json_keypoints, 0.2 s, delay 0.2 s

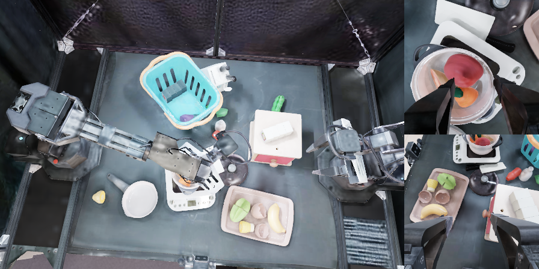R -37 -263 242, -11 64 -76, 99 16 0, 48. L -59 23 121, 20 -12 -97, -71 -70 -6, 44. Camera -234 21 923, 34 1 -94, 7 -100 2
{"right": {"points": [-24.1, -339.5, 333.8, -70.6, -268.5, 242.3, -3.2, -257.3, 242.3]}, "left": {"points": [-83.1, 37.7, 237.9, -81.6, 0.9, 119.3, -36.3, 45.7, 123.1]}}

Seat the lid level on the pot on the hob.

{"right": {"points": [-24.3, -339.7, 333.9, -71.0, -268.6, 242.5, -2.8, -257.4, 242.5]}, "left": {"points": [-55.7, 6.6, 247.0, -72.0, -25.5, 128.2, -15.7, 3.5, 129.5]}}
